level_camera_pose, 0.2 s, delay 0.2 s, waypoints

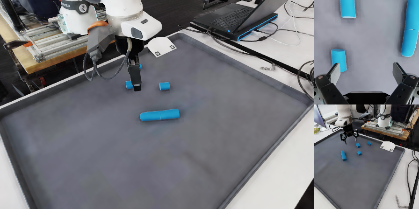R -63 404 495, 6 100 -2, 17 -3 -99, 87. Camera 478, 1 71 70, 100 -1 0
R484601374506600498517497401087

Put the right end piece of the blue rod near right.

R495603357501600501514500401087
